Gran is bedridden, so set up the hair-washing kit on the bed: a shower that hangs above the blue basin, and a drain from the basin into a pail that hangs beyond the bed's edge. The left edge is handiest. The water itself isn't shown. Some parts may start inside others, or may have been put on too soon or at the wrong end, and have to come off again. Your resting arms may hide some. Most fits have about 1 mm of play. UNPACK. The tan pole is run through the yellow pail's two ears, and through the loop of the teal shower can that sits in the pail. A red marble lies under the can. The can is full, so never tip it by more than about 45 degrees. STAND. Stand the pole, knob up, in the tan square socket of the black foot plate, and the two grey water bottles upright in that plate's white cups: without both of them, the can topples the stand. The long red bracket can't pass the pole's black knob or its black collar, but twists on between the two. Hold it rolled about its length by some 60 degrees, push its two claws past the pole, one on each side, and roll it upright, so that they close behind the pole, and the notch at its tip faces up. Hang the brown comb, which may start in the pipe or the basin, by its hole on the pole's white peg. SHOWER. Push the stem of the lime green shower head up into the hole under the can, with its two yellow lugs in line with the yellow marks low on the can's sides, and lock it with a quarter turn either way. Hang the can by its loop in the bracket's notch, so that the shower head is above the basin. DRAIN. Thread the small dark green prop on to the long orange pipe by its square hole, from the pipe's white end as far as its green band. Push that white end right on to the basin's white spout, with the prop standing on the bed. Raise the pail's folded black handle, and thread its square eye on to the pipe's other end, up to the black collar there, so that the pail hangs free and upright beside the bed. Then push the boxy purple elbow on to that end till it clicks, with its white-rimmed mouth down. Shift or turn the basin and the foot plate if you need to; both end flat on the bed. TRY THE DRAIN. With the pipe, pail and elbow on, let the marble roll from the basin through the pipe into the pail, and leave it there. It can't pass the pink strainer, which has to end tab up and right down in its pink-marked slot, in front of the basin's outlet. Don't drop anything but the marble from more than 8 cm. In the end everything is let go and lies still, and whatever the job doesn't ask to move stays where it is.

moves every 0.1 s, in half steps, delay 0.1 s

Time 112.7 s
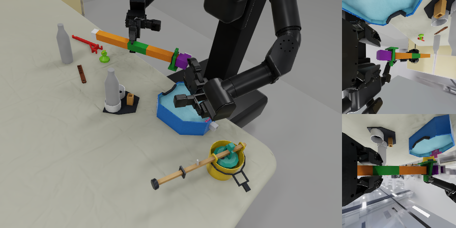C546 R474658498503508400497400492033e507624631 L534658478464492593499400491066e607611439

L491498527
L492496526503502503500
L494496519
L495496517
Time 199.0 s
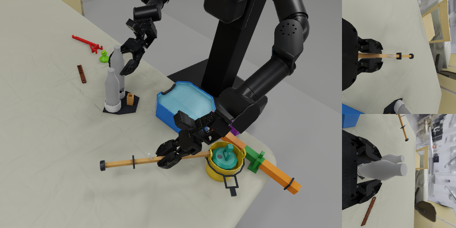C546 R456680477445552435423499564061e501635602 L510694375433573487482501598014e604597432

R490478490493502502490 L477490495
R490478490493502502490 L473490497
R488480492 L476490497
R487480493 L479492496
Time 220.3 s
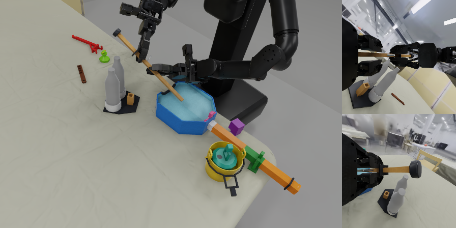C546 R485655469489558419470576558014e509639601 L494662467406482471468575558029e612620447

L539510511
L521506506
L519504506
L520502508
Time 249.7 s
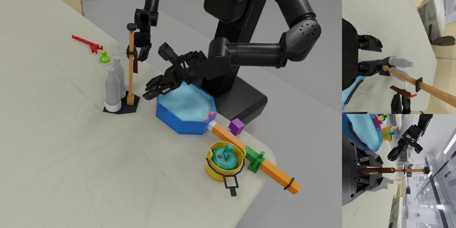C546 R478666487488508401401500512022e496622625 L493674443430571510514500599029e615596431

hold
R500496497
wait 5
R500500494
R500502489
R495506487
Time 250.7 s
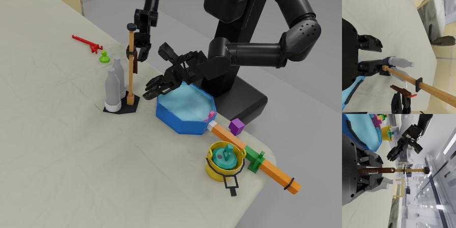C546 R478665485489507401401500511022e496623624 L493674443430571510514500599029e615596431

R495508490
R496506496
hold
hold
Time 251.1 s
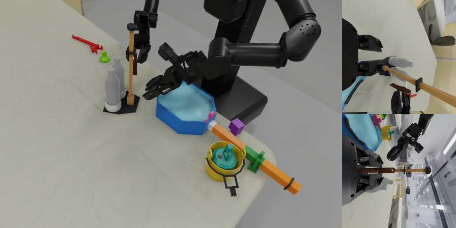C546 R478666484489507401401500511022e496624622 L493674443430571510514500599029e615596431

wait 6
R499504499
hold
hold
hold
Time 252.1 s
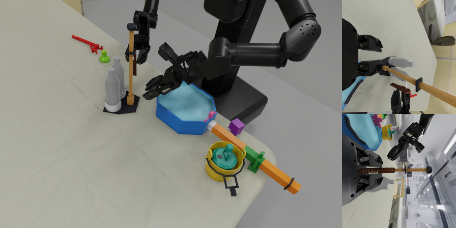C546 R477667484488508401401500512022e496625622 L493674443430571510514500599029e615596431

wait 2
R501498496
R503498491
R501500490
R500500492
R497504489
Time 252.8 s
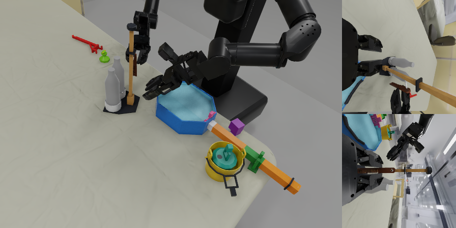C546 R478667482489507401401500511022e497625621 L493674443430571510514500599029e615596431

R498506487
R500504489
R500502494
hold
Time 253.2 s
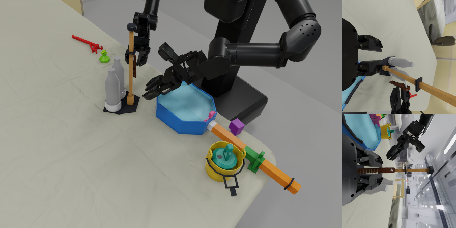C546 R478667480488507401401500512022e497626619 L493674443430571510514500599029e615596431

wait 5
R498502496
R498504490
R498504487
R497506486
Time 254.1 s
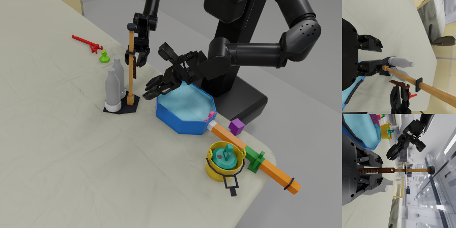C546 R477668479488507401401500512022e497627618 L493674443430571510514500599029e615596431

R495506487
R497504489
R498502493
hold
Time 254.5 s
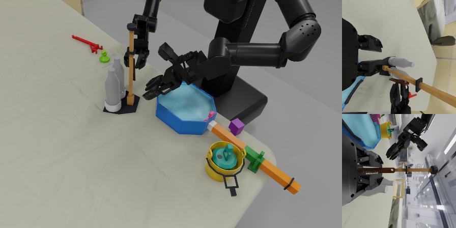C546 R477668476488507401401500512022e497628616 L493674443430571510514500599029e615596431

hold
hold
R500500500499500499516
R500500500499500499516
R500500500500502500514
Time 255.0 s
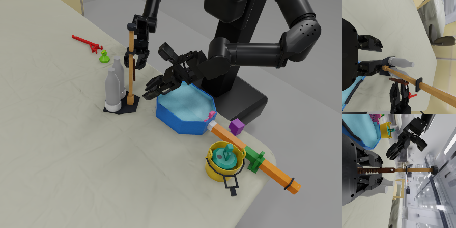C546 R477669476489507401401500511026e497629615 L493674443430571510514500599029e615596431

R500500500500502500506
hold
hold
hold
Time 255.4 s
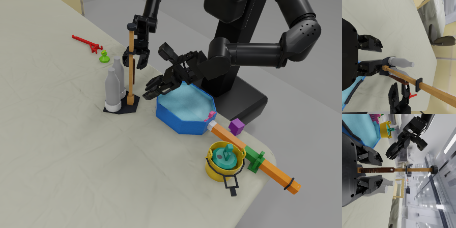C546 R477668476488507401401500512036e497629616 L493674443430571510514500599029e615596431

hold
R502500524
R506498544
R503498547
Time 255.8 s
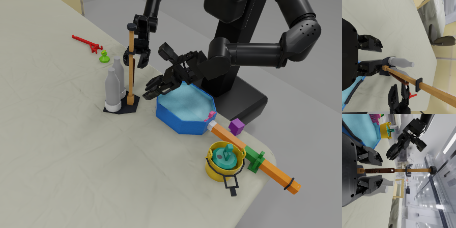C546 R478669479488507401401500512036e497628617 L493674443430571510514500599029e615596431

R501496525
R498496520
R498496523
R498496523
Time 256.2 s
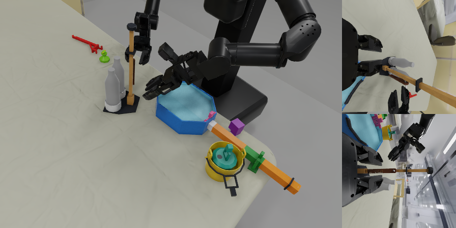C546 R478668485488507401401500512036e497625622 L493674443430571510514500599029e615596431

R499496518
R498496517
R498496517
R498496514
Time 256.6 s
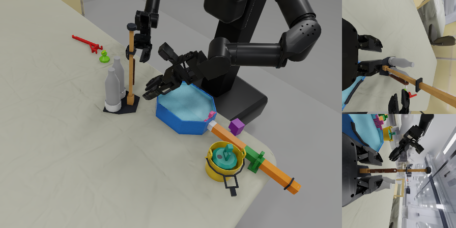C546 R479668488488507401401500512036e497623625 L493674443430571510514500599029e615596431

R498496514
R497498509
R496498504
R496498502
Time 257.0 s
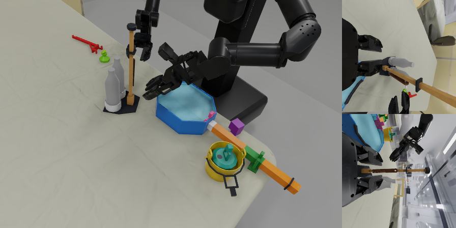C546 R479668491488507401401500512036e497622626 L493674443430571510514500599029e615596431

R496498502
R496498502
R496498502
hold
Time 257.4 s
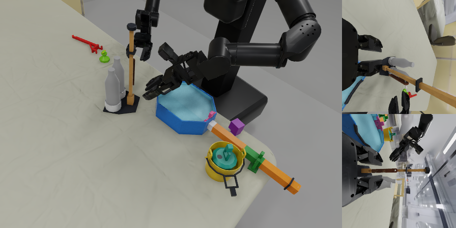C546 R479668491488507401401500512036e497622626 L493674443430571510514500599029e615596431

hold
hold
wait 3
R470506502503508494500 L501496476502508504514
R439512506504516490500 L500494453503518508514
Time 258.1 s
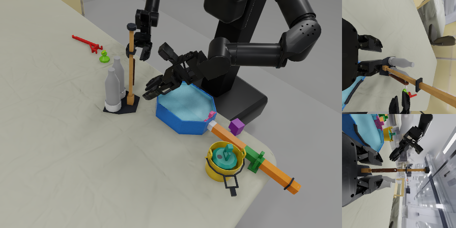C546 R478668491487507401401501513036e497622627 L493674443430570512516499599030e615595431

R430516508507520490500 L503498429502518510511
R428518512508522488500 L505498428502520510505
R430516514508522488500 L505498425500522511500
R445510512505516491500 L501498438500516508500
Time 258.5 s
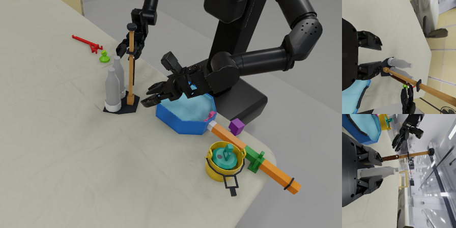C546 R464671493473514405405509528036e496621627 L493672431427564526532498595042e615595431

R459508511504514493500 L501500441503518508500
R462508514504514493500 L499496434503524511500
R476506511503510494500 L501500438500514508500
R474510514504510493500 L498500468
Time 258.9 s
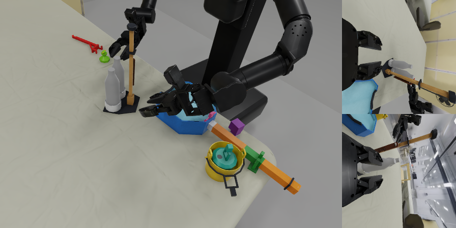C546 R455673496464519409409514539036e496620627 L493671419428558538546499589042e609597432

R464514518505514491500 L498500493
R449516529508520488500e509500508
R445518536508524486500e510500510
R458512527505520489500
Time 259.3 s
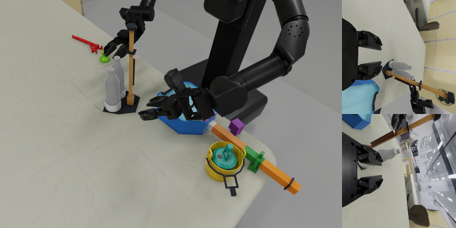C546 R446676501455526415416519551036e496620628 L493671417428557539547500588042e606598432

R460514528507520490500
R452518537508524486500
R461512530505518489500
R463512531507518490500
